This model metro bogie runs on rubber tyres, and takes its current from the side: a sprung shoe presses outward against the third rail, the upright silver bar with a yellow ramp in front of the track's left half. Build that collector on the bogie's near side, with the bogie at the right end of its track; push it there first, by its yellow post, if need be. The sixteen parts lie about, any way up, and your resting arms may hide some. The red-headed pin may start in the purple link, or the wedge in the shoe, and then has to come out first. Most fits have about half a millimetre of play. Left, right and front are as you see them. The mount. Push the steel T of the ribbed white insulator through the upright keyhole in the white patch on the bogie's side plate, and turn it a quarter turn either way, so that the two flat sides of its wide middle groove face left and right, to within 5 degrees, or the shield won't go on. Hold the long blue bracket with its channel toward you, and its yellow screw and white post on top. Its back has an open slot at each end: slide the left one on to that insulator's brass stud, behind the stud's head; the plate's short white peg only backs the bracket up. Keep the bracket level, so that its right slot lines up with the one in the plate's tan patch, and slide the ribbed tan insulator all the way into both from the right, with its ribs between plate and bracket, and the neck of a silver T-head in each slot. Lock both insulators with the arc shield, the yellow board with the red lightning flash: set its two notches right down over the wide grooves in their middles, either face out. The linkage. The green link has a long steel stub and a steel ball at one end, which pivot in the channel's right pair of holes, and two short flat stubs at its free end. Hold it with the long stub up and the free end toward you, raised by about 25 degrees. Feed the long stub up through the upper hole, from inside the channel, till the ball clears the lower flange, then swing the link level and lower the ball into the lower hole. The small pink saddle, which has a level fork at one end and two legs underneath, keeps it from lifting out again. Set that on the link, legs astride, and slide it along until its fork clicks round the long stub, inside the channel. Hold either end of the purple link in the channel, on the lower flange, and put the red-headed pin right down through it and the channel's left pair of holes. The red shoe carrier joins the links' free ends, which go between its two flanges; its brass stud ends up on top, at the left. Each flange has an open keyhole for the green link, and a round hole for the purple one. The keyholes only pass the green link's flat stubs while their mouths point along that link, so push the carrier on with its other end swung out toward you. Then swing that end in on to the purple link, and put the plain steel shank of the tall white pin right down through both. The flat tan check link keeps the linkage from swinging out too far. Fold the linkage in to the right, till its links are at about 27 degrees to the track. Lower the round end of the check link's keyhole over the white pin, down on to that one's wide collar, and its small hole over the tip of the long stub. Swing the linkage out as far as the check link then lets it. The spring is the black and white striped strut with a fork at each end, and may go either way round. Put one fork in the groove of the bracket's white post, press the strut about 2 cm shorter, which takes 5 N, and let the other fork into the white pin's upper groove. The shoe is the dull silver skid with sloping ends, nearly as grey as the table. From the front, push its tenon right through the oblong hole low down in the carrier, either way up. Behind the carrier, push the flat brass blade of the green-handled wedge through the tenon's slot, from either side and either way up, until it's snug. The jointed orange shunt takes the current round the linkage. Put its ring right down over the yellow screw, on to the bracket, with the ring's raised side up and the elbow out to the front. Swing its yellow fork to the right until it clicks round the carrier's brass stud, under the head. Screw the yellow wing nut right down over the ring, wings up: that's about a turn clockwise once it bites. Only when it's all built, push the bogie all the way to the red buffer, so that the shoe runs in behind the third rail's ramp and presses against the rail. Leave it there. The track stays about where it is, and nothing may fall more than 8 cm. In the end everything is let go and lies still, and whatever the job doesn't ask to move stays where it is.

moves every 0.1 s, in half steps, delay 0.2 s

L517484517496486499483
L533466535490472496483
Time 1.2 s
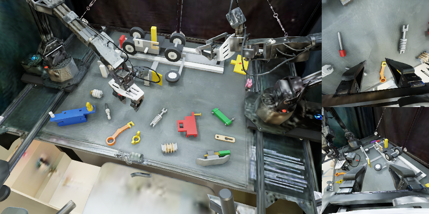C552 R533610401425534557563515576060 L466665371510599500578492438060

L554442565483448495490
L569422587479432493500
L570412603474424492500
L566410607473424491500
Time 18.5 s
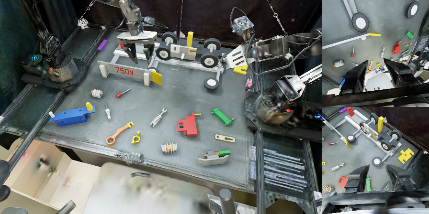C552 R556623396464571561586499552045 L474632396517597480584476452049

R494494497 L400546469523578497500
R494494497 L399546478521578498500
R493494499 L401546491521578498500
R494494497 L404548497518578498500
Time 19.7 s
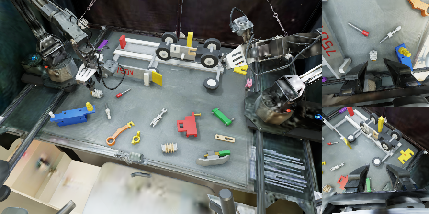C552 R556624396464571561586499552045 L427658391500600498473498404049

R494492497 L500508506
R494492500 L500504506
R493492499 L502504504
R494492500 L502504504
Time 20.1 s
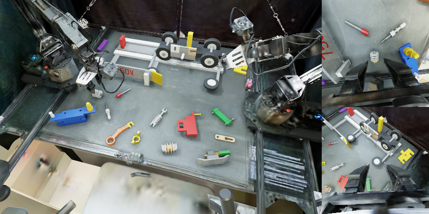C552 R556624396464571561586499552045 L427660392500600499472499404049

R494492497 L502504504
R494492497 L502504504
R493492499 L502504504
R493492499 L502504504
R494492500 L502504504
R494492500 L500504506
R493492499 L500506506
R494494497 L502504504
R496492499 L502504504
R494492500 L499524507504500501500
R493492499 L497540509504502504500
R496492499 L496538507504502504500
R496492499 L496536507506500503500
R494492500 L497534509
R493492499 L497532509
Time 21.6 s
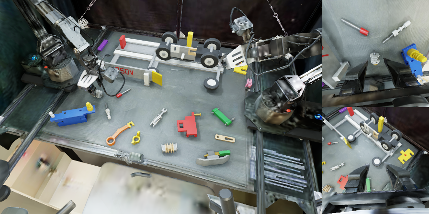C552 R556624396464571561586499552045 L426666392499600500472500404049

R496492499 L499526507
R494492500 L499522504
R494492500 L499520504
R494492497 L497524506
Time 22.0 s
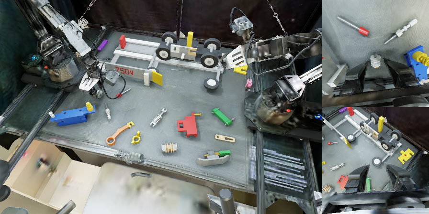C552 R556624396464571561586499552045 L426669392499600500472500404049

R494492497 L497518506
R494492500 L500508503
R493492499 L503500503501502499500
R494492500 L504498501
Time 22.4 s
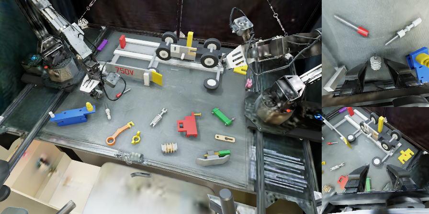C552 R556624396464571561586499552045 L426671392499600500472500404049

R493492499 L503500503
R494492497 L504500501
R494492500 L504500501
R494492500 L503502503
R496492499 L504500501
R496492499 L504500501
R494492497 L504502501
R494492497 L504500501
R494492497 L503502503
R493492499 L503502503
R493492499 L504502501
R494492497
R494492500 L504500501
R493492499
R494494497 L504500501501502499471
R494492497 L504500501501502499471
R494492500 L504500501501502499483
R493492499 L504500501501502499489
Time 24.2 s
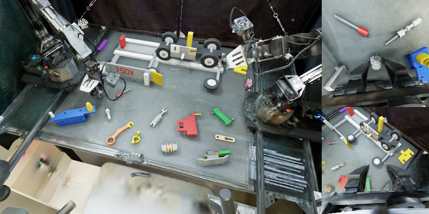C552 R556624396464571561586499552045 L426671393499600500472500404032

R494492500 L504500501501502499489
R494492500 L503500503501502499489
R494492500
R494492497 L504500501
R494492497
R496494499
R496494499
R496494499
R496494499
R496494499
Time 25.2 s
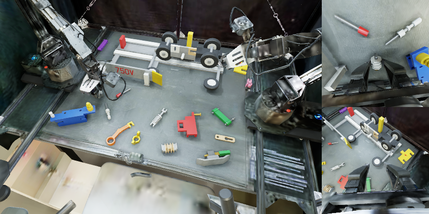C552 R556623396464571561585499552045 L426671393499600501471501404032

R496494499
R496496499
R496494499
R496494499
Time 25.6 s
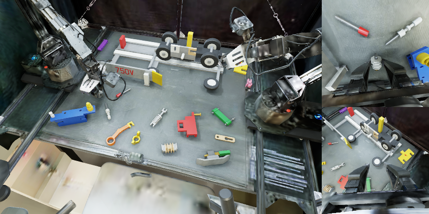C552 R556623396464571561585499552045 L427671393500600501471501404032

R496494499
R496494499 L507476498499498499490
R496494499 L515452495497496497490
R481504476489494500500 L522438491496486496490
R465512453480488500500 L527438489496474496490
R450526414465478502500 L538454486496456499490
R442536384452470504500 L548470482494446500490
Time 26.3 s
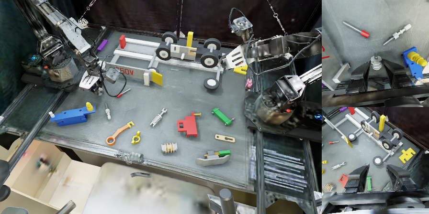C552 R553625391462575553583503555045 L430661391502600499481500402032

R439530364444468507500 L553476482492440500490
R440522357441472510500 L558474480491438497490
R441508353440476514500 L559472482491438497490
R440494352438480516500 L559470482490438499490
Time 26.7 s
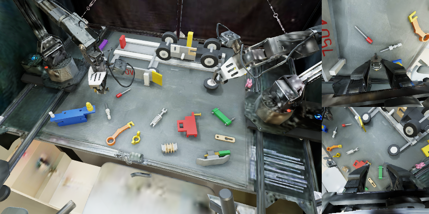C552 R544631372454585524574522564045 L438657387503600496513496401032

R438478353435484519500 L560468483487438499490
R437464354433488521500 L560470486487438499490
R426444372434498529500 L561468489489438500490
R418428386437504534500 L561470489489438500490
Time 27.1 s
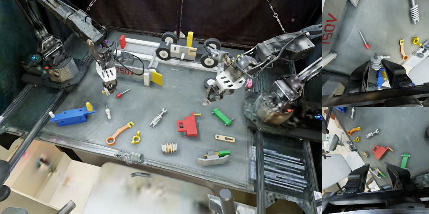C552 R532630344443581482563556554045 L449652383507599491554488417032

R407414412449508542500 L562468490489440500490
R401406430457510551500 L562466493487440502490
R411408460473512552500 L564464494486440500490
R422410481487512551500 L564464497486438500490
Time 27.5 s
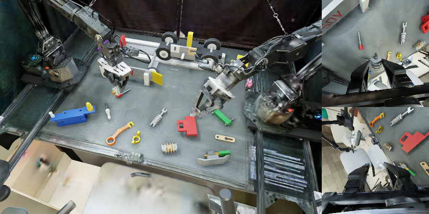C552 R519620331428560466550580534045 L458647380510599487579484440032

R417398501490514562500 L562466498484440502490
R436416503497516550500 L544474500489462500490
R425402515497526558500 L541474503490462502490
R427412533487542551500 L550468503486450503490
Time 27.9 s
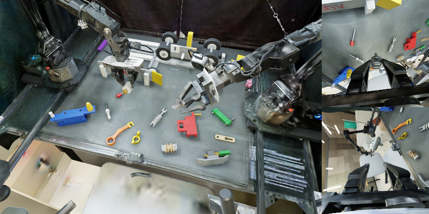C552 R504605330409529470522594526045 L468642379514598483595482474032

R432422551476554543500 L558464503483442503490
R448458569467560526500 L562460510483440503490
R457480580462564516500 L564462511483440503490
R480520591468568502500 L561460511482442505490
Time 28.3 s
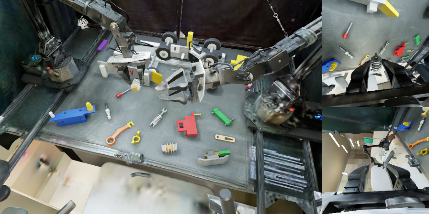C552 R493597337400508494507599512045 L476638379518596480598483505032

R497546599472572492500 L560458510480442503490
R522574596477574481500 L555460511482446505490
R540586591481574474500 L551462513483450503490
R553588578485566469500 L524480509490470504490
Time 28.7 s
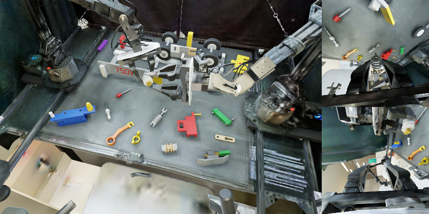C552 R491606354408514536512599490045 L486632379522595477590489542032

R558586566489558468500 L502494504494490503490
R527558559494538480500 L496498502
R496532554497522492500 L497496503
R490512534500508497500 L497496506
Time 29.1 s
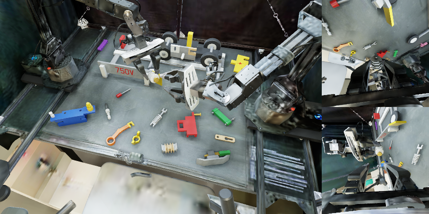C552 R499623367430533564524594477045 L489630379523594475585493553032

R496504516 L497496506
R500496497 L497498506
R501494496 L497500506
R503492497 L497498506
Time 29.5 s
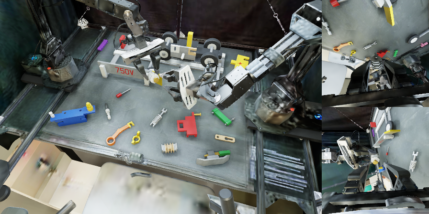C552 R498625371433534566525594476045 L489630379523594475585493553032

R501490496 L497498506
R501490496 L497498506
R501490496 L497498506
R501490496 L497498506
R501490496 L497498506
R501492499 L497498506
R501492501 L497500506
R501494501 L497498506
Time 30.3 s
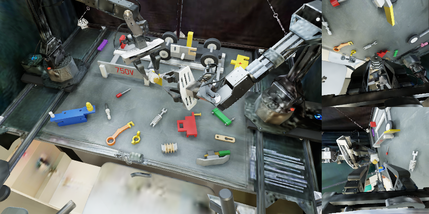C552 R498625371433534566525594477045 L489630379523594475585493553032

R503494500 L497498506
R503496500 L499498507
R501496501 L497498506
R501496501 L497500506
R501496501 L497498506
R501496501 L497498506
R501496501 L499498507
R501496501 L499498507
R501496501 L497498506
L496498507
L497498506
R501496501 L497498506
L499496507
L497498506
L497498506
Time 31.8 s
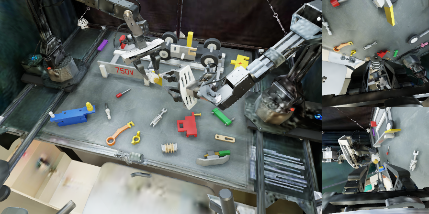C552 R498624371432534566524594477045 L489630379523594475585493553032

L497498506
L497496506
L499496507
L499498507
R486502512 L499498507
R474504525499502501500 L497498506
R474502525 L499496507
R472504523499502504500 L497498506
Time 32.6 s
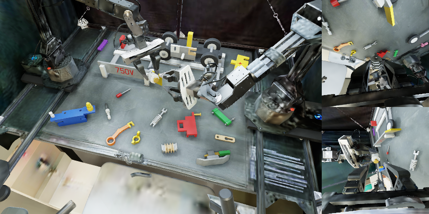C552 R497625373432534565524594477045 L489630379523594475585493553032

R471506519 L497498503
R469506518 L499498504
R478502515 L499498504
R479502510 L499498504
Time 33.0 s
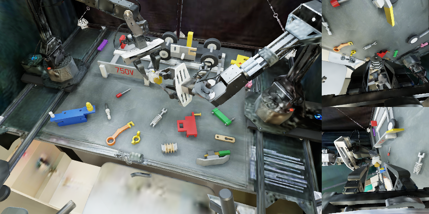C552 R494626375432533565523594477045 L489630380523594475585493553032

R479500510 L497498503
R480504512 L499498504
R483500509 L499496504
R489504503 L499498504
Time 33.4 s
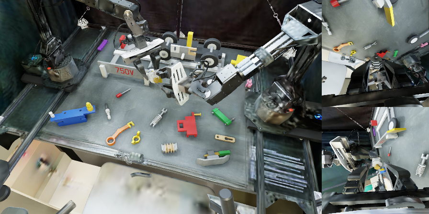C552 R492627377432533565523594477045 L489630380523594475585493553032

R493506499 L497498503
R494504497500500500500 L499498504
R496504499 L499496504
R496504499 L497496503
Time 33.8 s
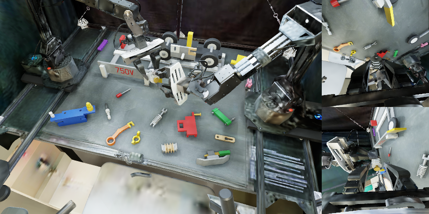C552 R491627378432533566523594476045 L489630380523594475585493553032

R496504499 L497496503
R494502497 L499496504
R496500499 L497496503
R497498500 L499496504
R496498499 L499496504
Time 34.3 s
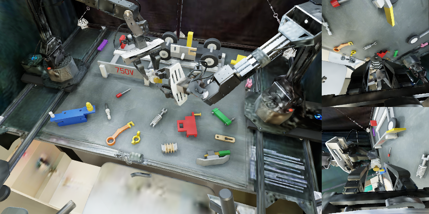C552 R491628378432533566523594476045 L489631380523594475585493553032

R494498497 L497496503
R497498500 L499496504
R497498500 L499496504
R496498499 L499496504
R496498499 L497496503
R496498499 L499496504
R496498499 L497496503
R497498500 L497496503
R496498499 L499496501
R496498499 L497496500
R496498499 L500494500
R492496503500500503500 L500494500
R489496509499502504500 L499494501
R485494510500502506500 L500494500
R488496510 L500494500
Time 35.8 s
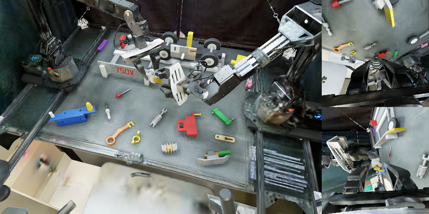C552 R491628377432533565523595477045 L489631380522594475585494553032

R490496507 L500494500
R497500503 L500494500
R500504500500500500500 L500494500
R501506499 L500494500
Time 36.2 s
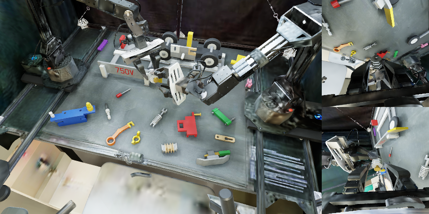C552 R490628378432532566522595477045 L489631380522594475585494553032

R501506501500500497475 L500496500
R501506501499500499475 L500494500
R500504500500500500486 L500494500
R500502503500500500488
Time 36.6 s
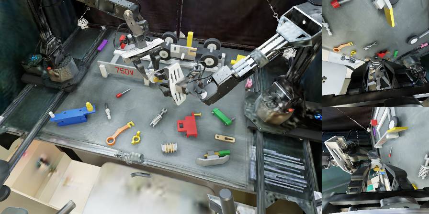C552 R490628378432532566522595477033 L488631380523594475585494553032

R500504503500500500488
R499502501500500500488
L500496500
hold
hold
L500496500
hold
R501504501
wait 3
R503504500
L504492498500500497528
L508488497500500497528
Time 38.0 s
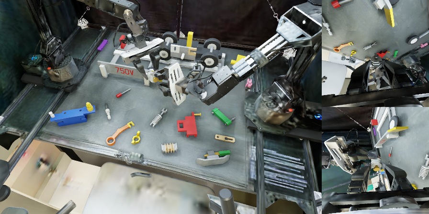C552 R490628378431531565522595477033 L488630380523594475585494553031

L506476500500500497520
L502468504
L496456510
L493450513
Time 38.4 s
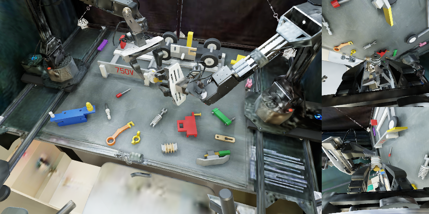C552 R490628378431532565522595477033 L488627380524594475585492552058

L493450513
L493456513
L495478509
L496498504500498503500
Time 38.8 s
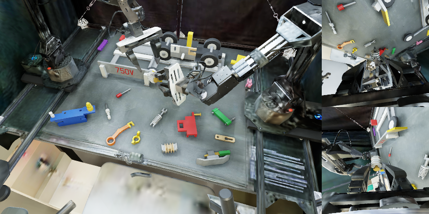C552 R490628378431532565522595476033 L486619382524594475585492552058

L500506503
L500508500
L501508501
L500508500
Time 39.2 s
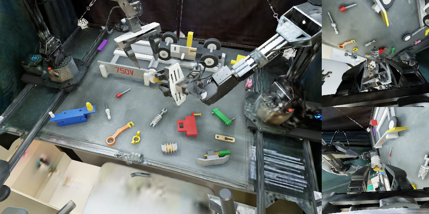C552 R490628378432532566522595477033 L485617383524594475585492552059

L500508500
L501508501
L503508500
L500508500
L501508501
L501510501
L500508500
L500508500
L501508501
L501508501
L503506500
L501508501
L501508501
L501508501
L500508500
L501508499
R517512511494506497490 L490520513518512501487
R534524522489512495490 L481530526534524496487
R567550534480520492490 L471532545551538493492
R590568542476528491490 L467528555561544491500
R590576556480534489490 L473516563565548490500
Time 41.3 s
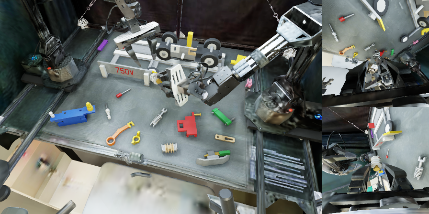C552 R496634381436538567524592470033 L483620388525596488590481540046

R581576563487538488490 L478510567566548491500
R550548578501542496490 L482512566568548493500
R523528589513544501490 L485516563568550493500
R497506602527546506490 L491520555566552494500
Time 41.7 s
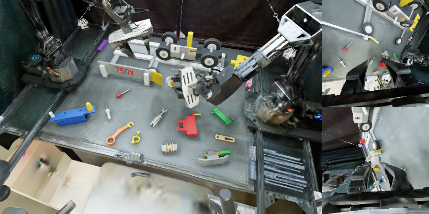C552 R509646390454547575522588458033 L479621400533593517594466502046

R479490612534546510490 L494524550566554494500
R477486617541546512490 L494530544566554494500
R482484618546546513490 L495536540566556497500
R493488606546540510490 L498536526564560500500
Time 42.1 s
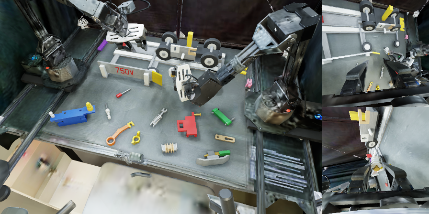C552 R508647409476530592509595472033 L477623410547579539586468461046

R500490596543534510490 L498536514562562501500
R503490578533524509490 L496534499557562501500
R506490564523518508490 L493536490554562504500
R508486546510508507490 L496522496535540503500
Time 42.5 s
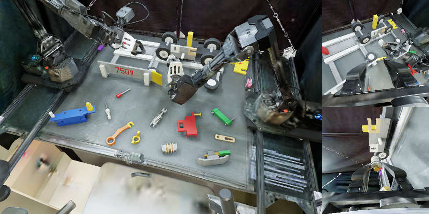C552 R508647426496505600502600495033 L476628414563563545565488425046

R511482535504504507490 L497508503516518501500
R505492518502500504490 L500504506507504501500
R502502507501500501490 L503506503
L501510501506502503500
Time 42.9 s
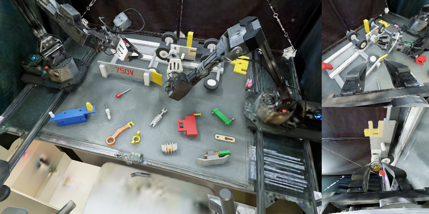C552 R509647433499500600501600500033 L475629414571557541552497415046

L501512501
R500496500 L501512501
R500496500 L501510501
L501512501
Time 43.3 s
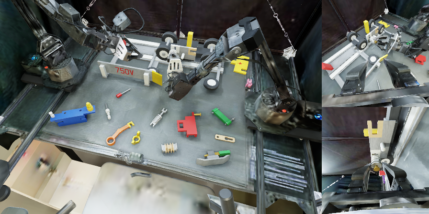C552 R509647433499500600501600500033 L475628414571557541552498414046

R500496500 L501512501
R500494500 L501512501
L501512501
L501512501
L501512501
R500496500 L501512501
L501512501
R501496501 L501512501
L501512501
R507486507500500506490 L500512503
R512478511500498508490 L501514501
R509480511502498507490 L501508501
R506484508 L501508501
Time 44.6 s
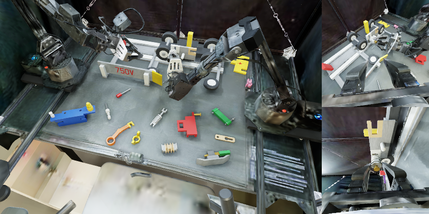C552 R510646433498499600498600501033 L475629414571557542551499414046

R502498504 L500508500
R499502499499498499490 L501506501
R500508497 L501508501
R500506500 L500506500
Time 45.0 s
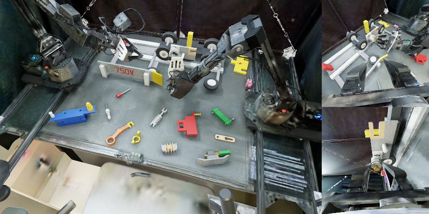C552 R510646434498499600497600501033 L475629414571557542551499414046

R501506499 L500508500
R501508501 L500508500
R501506501 L500508500
R501506499 L501508501
R503506500 L500508500
R503506500 L501508499
R503506500 L500508500
R503506500 L500508500
R503506500 L500506500
R501504501 L500508500
L500508500
L501508501
L501506501
L500508500
L500508500
R503502500 L500508500
L500508500
L500508500
L501504501
hold
